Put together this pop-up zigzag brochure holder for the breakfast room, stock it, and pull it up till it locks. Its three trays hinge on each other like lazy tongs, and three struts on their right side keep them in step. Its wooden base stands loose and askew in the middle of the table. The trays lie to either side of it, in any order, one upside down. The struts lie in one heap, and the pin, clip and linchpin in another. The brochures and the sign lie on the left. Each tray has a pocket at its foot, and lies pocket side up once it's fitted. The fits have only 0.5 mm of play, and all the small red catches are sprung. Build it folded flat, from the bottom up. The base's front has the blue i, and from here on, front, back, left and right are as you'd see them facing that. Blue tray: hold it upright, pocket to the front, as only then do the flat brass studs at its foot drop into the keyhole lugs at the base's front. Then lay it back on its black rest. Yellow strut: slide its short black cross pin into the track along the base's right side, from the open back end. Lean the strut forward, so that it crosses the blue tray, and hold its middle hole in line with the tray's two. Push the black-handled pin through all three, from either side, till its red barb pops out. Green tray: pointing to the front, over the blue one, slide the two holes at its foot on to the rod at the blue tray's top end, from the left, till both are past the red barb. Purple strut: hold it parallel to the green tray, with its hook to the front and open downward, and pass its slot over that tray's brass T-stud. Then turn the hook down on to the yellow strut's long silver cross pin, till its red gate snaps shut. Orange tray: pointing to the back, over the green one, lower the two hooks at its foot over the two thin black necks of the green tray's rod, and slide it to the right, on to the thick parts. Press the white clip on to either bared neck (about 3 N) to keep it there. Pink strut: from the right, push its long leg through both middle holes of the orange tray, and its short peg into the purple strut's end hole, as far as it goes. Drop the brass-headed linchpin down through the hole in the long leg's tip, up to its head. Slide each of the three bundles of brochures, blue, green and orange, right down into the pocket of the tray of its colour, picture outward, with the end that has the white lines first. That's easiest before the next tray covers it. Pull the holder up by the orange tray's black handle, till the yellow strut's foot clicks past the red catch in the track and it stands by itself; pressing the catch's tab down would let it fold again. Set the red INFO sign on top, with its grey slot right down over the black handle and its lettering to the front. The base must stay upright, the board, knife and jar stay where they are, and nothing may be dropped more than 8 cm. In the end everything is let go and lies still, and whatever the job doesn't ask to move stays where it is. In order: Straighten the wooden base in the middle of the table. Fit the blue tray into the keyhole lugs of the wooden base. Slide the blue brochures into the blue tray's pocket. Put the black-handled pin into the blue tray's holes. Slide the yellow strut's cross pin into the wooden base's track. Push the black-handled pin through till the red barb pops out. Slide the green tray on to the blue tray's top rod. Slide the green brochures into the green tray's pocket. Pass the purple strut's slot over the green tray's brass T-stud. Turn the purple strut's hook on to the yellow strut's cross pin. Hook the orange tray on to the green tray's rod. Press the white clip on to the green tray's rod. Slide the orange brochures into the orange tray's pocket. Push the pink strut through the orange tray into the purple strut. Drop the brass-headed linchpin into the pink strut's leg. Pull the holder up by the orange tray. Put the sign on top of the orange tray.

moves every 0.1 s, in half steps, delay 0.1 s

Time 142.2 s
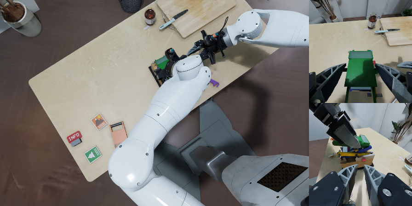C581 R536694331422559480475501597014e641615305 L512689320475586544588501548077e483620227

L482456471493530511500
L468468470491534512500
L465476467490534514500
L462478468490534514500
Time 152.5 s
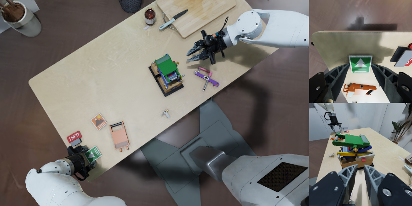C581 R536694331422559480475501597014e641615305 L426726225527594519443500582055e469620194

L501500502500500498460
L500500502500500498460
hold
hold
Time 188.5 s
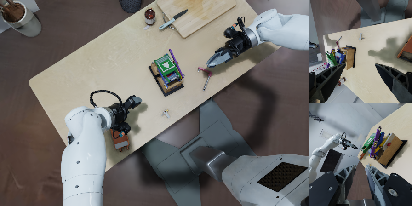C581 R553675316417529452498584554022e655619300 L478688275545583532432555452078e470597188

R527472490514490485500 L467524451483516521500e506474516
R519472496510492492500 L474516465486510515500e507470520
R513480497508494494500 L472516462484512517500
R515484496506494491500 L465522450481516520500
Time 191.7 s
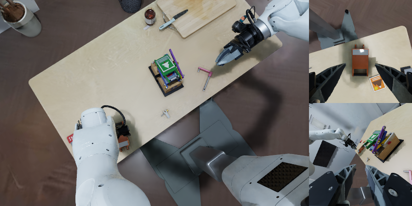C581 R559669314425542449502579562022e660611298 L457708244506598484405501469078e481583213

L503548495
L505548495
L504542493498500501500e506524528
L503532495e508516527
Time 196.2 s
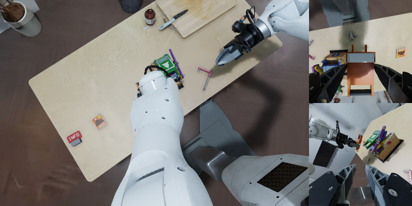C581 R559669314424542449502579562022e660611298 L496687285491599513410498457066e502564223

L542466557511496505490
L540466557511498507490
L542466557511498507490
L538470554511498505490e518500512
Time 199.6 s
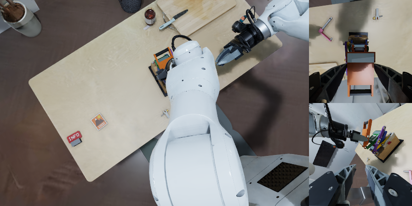C581 R559669314424542449502579562022e660611298 L513681313485595527412500452066e513568235

L495508505
L495508505
L495504505
L495502503
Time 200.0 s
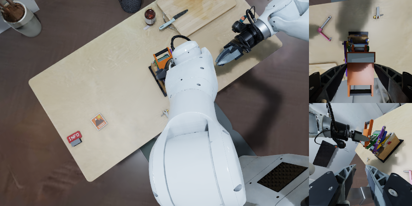C581 R559669314424542449502579562022e660611298 L513682313485595527412500452066e513569236

L496500501
hold
hold
L500500502500500500507
hold
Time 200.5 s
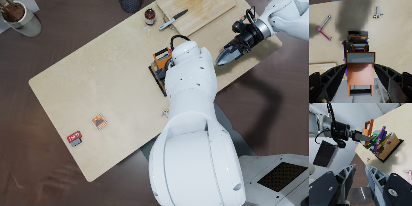C581 R559669314424542449502579562022e660611298 L513682314485595527412499452066e513569236

L503500503500498502500
L503500503
L505500503
L503500503
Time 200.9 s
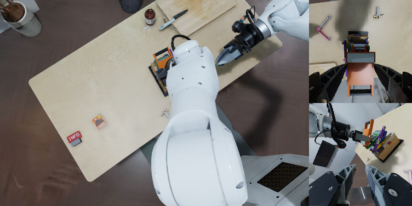C581 R559669314424542449502579562022e660611298 L513682314483595527413499451066e514569236

L503500503502498500500
L503498503
L503498503
L505498505
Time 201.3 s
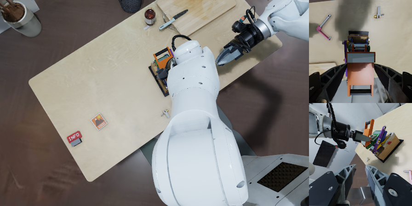C581 R559669314424542449502579562022e660611298 L513682314483595527413499450066e515569237

L505498505500500502500
L505498503500498502500
L505500503
L503500503500500498500
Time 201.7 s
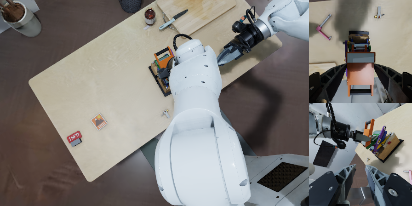C581 R559669314424542449502579562022e660611298 L514682314482595526414497450066e515570237

L505500505
L507500506
L503498503
hold
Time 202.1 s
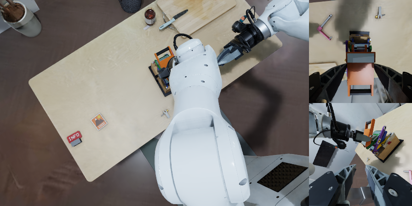C581 R559669314424542449502579562022e660611298 L514682315483595526413498450066e515570238

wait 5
L501502502495500497500
L501504504489500493500
L499508504485500492500
L500510502485500492500
L500510502485500492500
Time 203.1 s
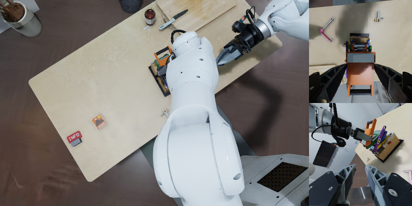C581 R559669314424542449502579562022e660611298 L514683315487598518413498450066e514573239

L500510502486500490500
L500508502491500494500
L500504502
hold
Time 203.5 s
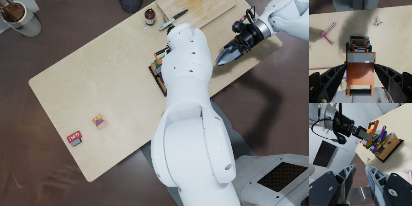C581 R559669314424542449502579562022e660611298 L514684315492599511413498450066e514576241

hold
hold
L500502500500498500514
L500502500500498500512
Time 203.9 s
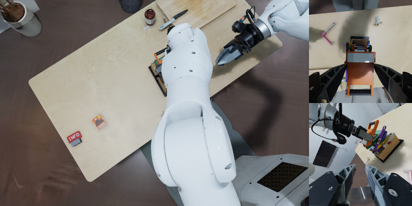C581 R559669314424542449502579562022e660611298 L515684316492599512413499450070e514577242

L499502498500500502508
hold
hold
hold
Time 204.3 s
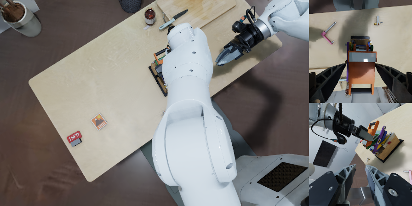C581 R559669314424542449502579562022e659611298 L515684315491599511413498450077e514576241

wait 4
R495504495506494499518 L500478498
R493508488512486501518 L503456495
R487510478518478502511 L488442489510506492500
R485516476522474501500 L474444481518510484500
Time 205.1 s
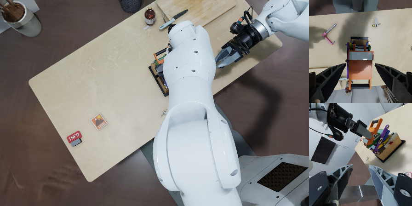C581 R558670312428545447497575566039e658611299 L514679314492599512413499451077e513573239

R482516473524470502500 L452458470521510480500
R482516473524470502500 L446472468524512479500
R482516473524470502500 L441484465524512477500e403508409
R482516473524470502500 L441486465524512477500e405522407
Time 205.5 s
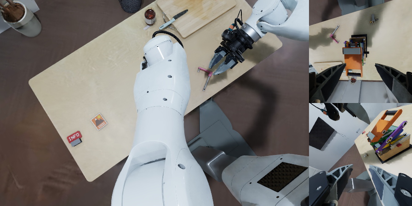C581 R554675307440555442480560577040e651609302 L504671309508595530409519463077e497569222

R482514471524470502500 L442490468524510477500
R482514471524470502500 L442492466522510477500
R482516471524470502500 L439494465522510477500
R484516473524472502500 L438494467524512477500
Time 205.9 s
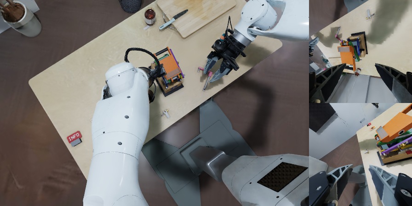C581 R551678301452565441462546580040e645607304 L493669303526586544411539477077e482575205

R484516473524472502500 L441496471521508480500
R482516473524470502500 L448496475516506483500
R482516471526470502500e472500506 L462498480513506487500
R484516473526470502500e474500504 L466500486511504490500e483532475
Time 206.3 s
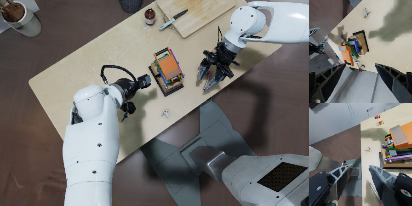C581 R548682297464575445445530578040e639605306 L483667298539576552415551490077e475583195

R480514471524470502500 L479500493505500495500
R480516471524470502500 L492498500
R482514473524470502500
R484516473524470502500
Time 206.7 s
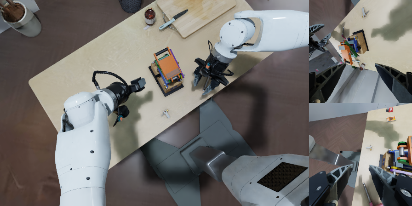C581 R544685291474584453429517569040e632604306 L481668297541574554416553491077e474585193

R482516473524470502500
R484516472524470502500
R484516472524470502500
R484516473524470502500
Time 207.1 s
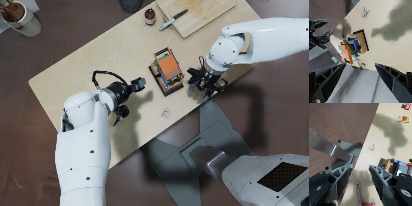C581 R541689286481591464416504554040e625601307 L481668297541574554416553491077e474585193

R482516473524470502500
R482516473524470502500e462496497
R484518473524470502500e460498496
R483516469524470502500
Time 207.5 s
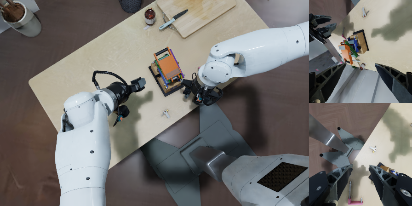C581 R537692282486596477407495535040e617599306 L481668297541574554416553491077e474585193

R484516472524470502500
R484516473524470502500
R483518475524470502500
R484518473525470500500
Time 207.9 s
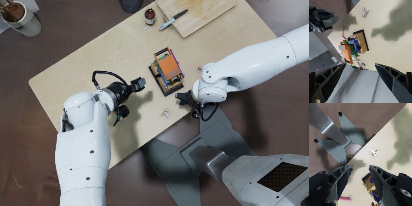C581 R533695277488599492401489513040e607597303 L481668297541574554416553491077e474585193

R486518474527470500500
R483516475526470502500
R483518475524470502500
R483518475524470502500
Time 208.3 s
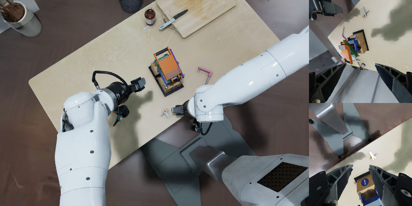C581 R529699272487599508401488490040e596595299 L481668297541574554416553491077e474585193

R483518475524470502500
R483518475524470502500e448502469
R483518475525472500500
R486520474525472500500
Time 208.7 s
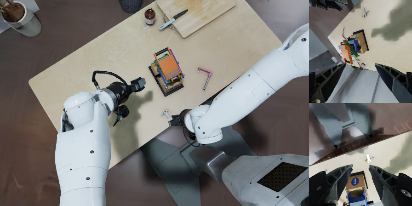C581 R526702268483596521405490470040e586594293 L481668297541574554416553491077e474585193

R485520478526470502500
R486518480524472502500
R493512486515482499500
R492510492513486499500
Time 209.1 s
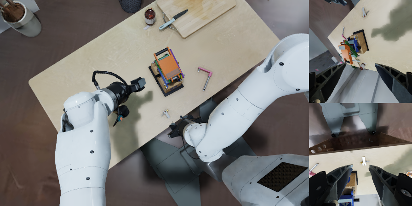C581 R523706263477592533414496450040e575594285 L481668297541574554416553491077e474585193

R489510495514486501500
R492510492510488500500e486516490
R496510501506494499500e497522503
R496514501
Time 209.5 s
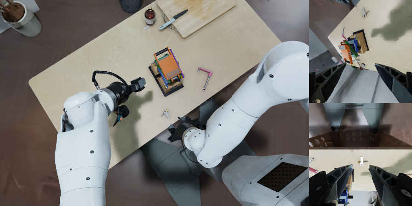C581 R521707262474589538418500443040e572595281 L481668297541574554416553491077e474585193

R496514501502498500500
R495514503
R496514501502496500500
R498508501e504516509
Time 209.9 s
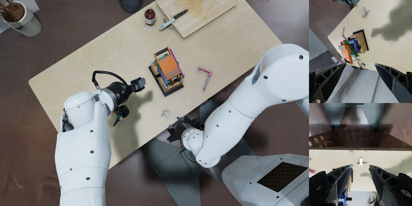C581 R520710263473588539418500442040e571598282 L481668297541574554416553491077e474585193

Re506514510
hold
hold
hold
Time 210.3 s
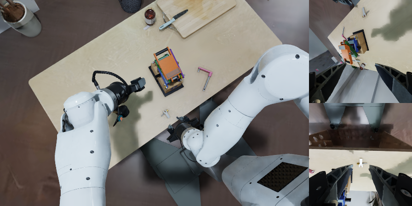C581 R520710263473588539419500442040e571601282 L481668297541574554416553491077e474585193

hold
R492514508498502500493
R486528517498504500493
R486540525500506500495
R488540524
R489536518e504544509
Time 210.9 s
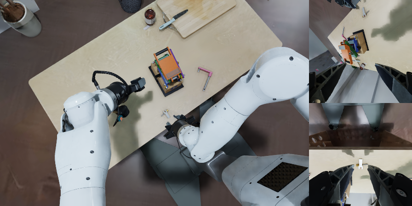C581 R517717266474589538417500444033e571605283 L481668297541574554416553491077e474585193

R490528514e507540512
R496526507
R496520507
R498516510
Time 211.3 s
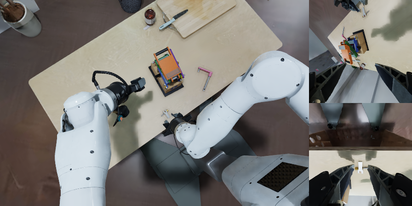C581 R515722268474589538417500444033e572611284 L481668297541574554416553491077e474585193

R496514507
R497510503e507524506
R497512503e508526508
R499514504
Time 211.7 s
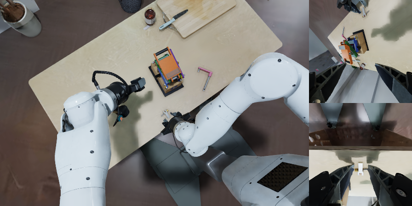C581 R515724270474588539418500443033e572613285 L481668297541574554416553491077e474585193

R497512505
R499506504
hold
hold
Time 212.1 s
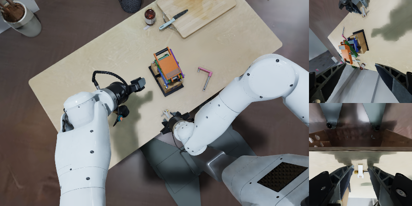C581 R514725270474589538417500444033e573615285 L481668297541574554416553491077e474585193

hold
R500502500500502500467
R500502500500502500467
R500500500500500500481
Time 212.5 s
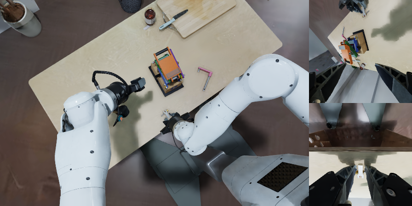C581 R514725270474589539417500444010e573615285 L481668297541574554416553491077e474585193

R500500500500500500491
R500500500500500500491
R500500500500500500491
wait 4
R500474500
R500448502
R499440506487506509491
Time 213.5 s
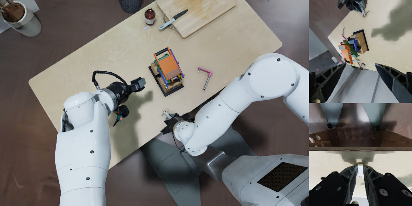C581 R515721270474589539417500444010e576613288 L481668297541574554416553491077e474585193

R502448511473512518491
R508456516468514521491
R509460514469512519491
R509462514467512519491
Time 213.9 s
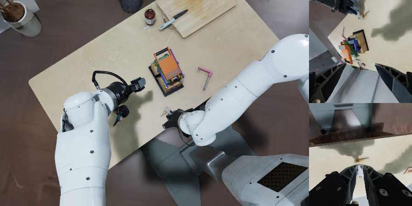C581 R516712272465591523414479453010e589609297 L481668297541574554416553491077e474585193

R508462518466514521491e600512547
R510464519468514521491e602516539
R511466515467512519491
R510466517467512519491
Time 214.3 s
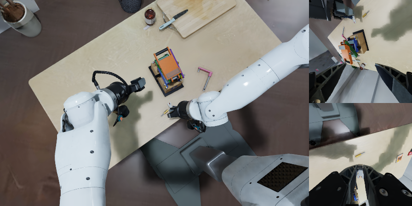C581 R518705276454589505415458468010e608611305 L481668297541574554416553491077e474585193

R509464523468514521491
R513466522468514521491
R513466522467514519491
R511466521467514519491
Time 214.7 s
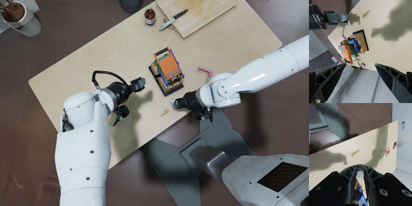C581 R520698280442580489420441488010e625613307 L481668297541574554416553491077e474585193

R508466525468514521491
R512468528469514519491
R514468528469514519491
R512466528469514519491e560524483
